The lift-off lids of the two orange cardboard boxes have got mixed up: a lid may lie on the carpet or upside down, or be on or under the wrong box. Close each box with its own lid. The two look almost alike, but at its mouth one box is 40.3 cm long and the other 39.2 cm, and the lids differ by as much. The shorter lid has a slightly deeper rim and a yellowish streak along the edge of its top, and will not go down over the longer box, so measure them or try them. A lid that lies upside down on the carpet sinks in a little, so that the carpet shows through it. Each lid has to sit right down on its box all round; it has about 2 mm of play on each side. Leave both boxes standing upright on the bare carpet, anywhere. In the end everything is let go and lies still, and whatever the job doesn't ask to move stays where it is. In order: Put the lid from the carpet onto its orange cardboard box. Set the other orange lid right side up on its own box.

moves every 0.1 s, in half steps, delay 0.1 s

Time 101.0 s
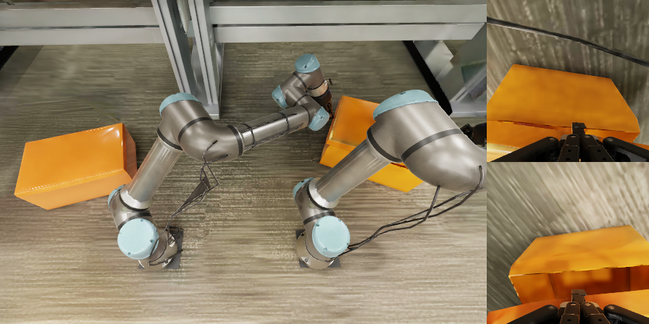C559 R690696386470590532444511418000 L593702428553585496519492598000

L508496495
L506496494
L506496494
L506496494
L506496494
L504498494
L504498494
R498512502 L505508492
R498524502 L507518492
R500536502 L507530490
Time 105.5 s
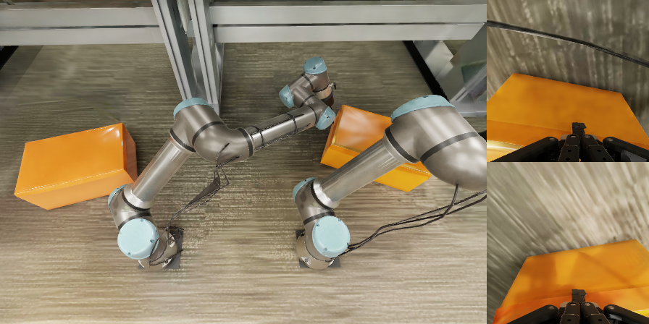C559 R698711387461588527443500417006 L595712430545589491519501598003

R517434493500500500540 L483428509502500498540
R519442491500500500540 L481438509502500500540
R519448491500500500540 L479444510500500500540
R519454491500500500540 L479448510500500500540
R515468493500500500540 L483458509500500500540
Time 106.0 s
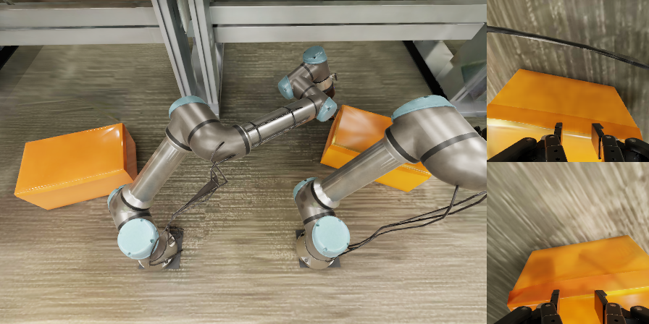C559 R700701386461588527444500417048 L593702431545589491519500598044

R510480495500500500534 L487470507500500498537
R506488496500500500524 L492478503502500498530
R504494498500500500519 L496486504502500498522
R502498498500500500508 L496490502502500500514
L498492502500500500506
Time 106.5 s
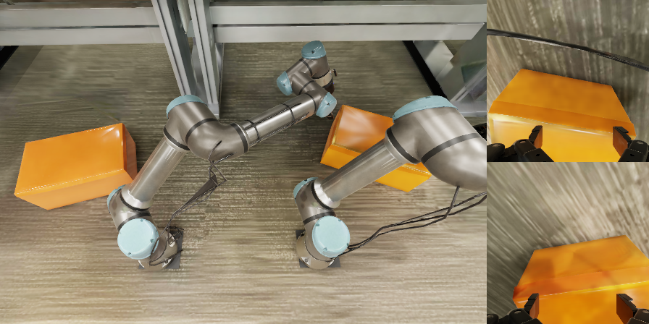C559 R702697385461588527444500417088 L592698431546588491519500598087

L498494502
L498492502
L498494502
L498496502
L498498502
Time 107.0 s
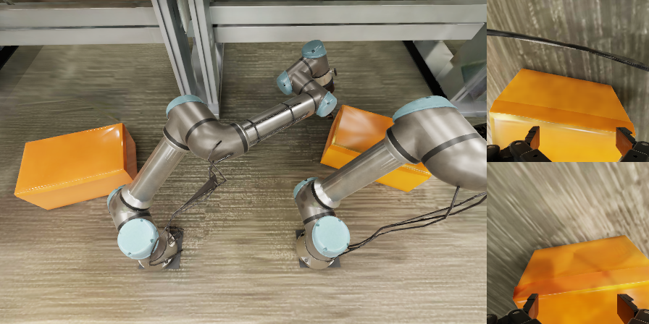C559 R702697385461588527444500417088 L592698431545589491519501598087

hold
hold
hold
hold
hold
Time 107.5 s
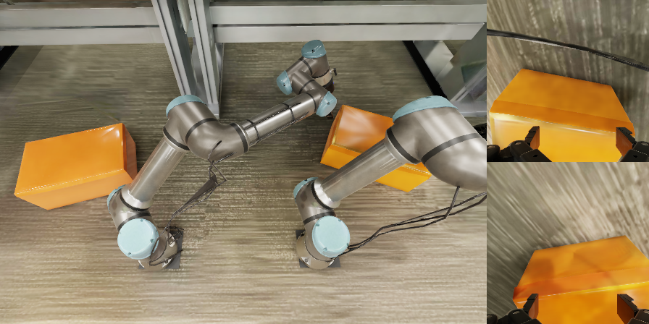C559 R702698385461588527444500417088 L592698431546589491519501598087

hold
hold
hold
hold
hold
